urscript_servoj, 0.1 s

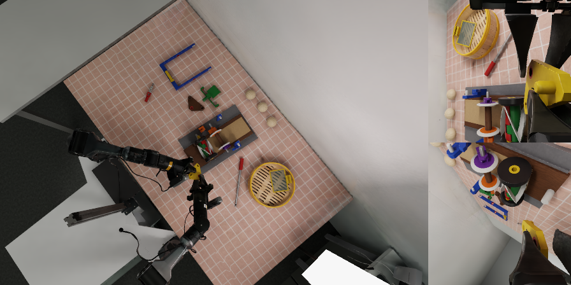R joints 6 78 -36 84 41 26, 301 -125 167, 48 71 -52, -81 13 -57, 29. L joints -50 99 -75 -5 27 62, 300 -80 184, 42 -57 -71, -80 13 -59, 8. Camera 341 -178 1400, 9 11 -99, 78 -63 0
servoj([0.1105, 1.3597, -0.6333, 1.4591, 0.7200, 0.4486]) # right
rq_move(181) # right
servoj([-0.8776, 1.7234, -1.3175, -0.0822, 0.4650, 1.0838]) # left
rq_move(235) # left

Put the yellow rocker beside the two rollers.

servoj([0.1241, 1.3632, -0.6402, 1.4708, 0.6938, 0.4396]) # right
rq_move(183) # right
rq_move(255) # left
